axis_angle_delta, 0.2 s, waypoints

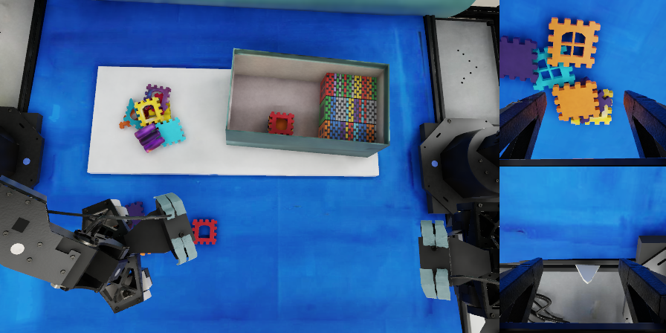R -162 -345 125, 0 -2 -100, 100 -1 0, 58. L -163 172 80, -1 -2 -100, -92 -39 2, 58. Camera -130 10 655, 20 -5 -98, 1 -100 6

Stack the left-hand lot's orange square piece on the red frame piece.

right position: 0.0 0.0 0.0; rotation: 0.33 -0.60 0.72 0.1; gripper: 5.8
left position: -0.9 4.6 -1.2; rotation: 0.10 -0.17 0.98 6.3
